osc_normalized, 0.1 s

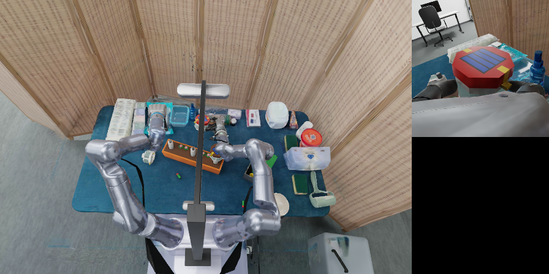R 573 -16 204, 34 91 -23, 89 -39 -24, 69, tips -15 87 132, -23 147 134, -28 82 85, -45 82 78, -63 85 72. L 496 177 339, 5 -26 -96, 98 18 0, 91, tips -1 71 141, 10 154 148, 16 84 79, 34 89 74, 51 88 66. Camera -188 -7 1331, 52 -1 -85, 2 -100 3

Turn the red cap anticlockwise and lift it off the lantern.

[-0.008, 0.098, 0.005, -0.009, -0.044, 0.088, 0.56, 0.000, 0.000, 0.000, 0.000, 0.000, 0.000, 0.000, 0.000, 0.000, 0.000, 0.000, 0.000, 0.000, 0.000, 0.000, 0.000, 0.000, 0.000, 0.000, 0.000, 0.000, -0.88, 0.000, 0.000, 0.000, 0.000, 0.000, 0.000, 0.000, 0.000, 0.000, 0.000, 0.000, 0.000, 0.000, 0.000, 0.000]
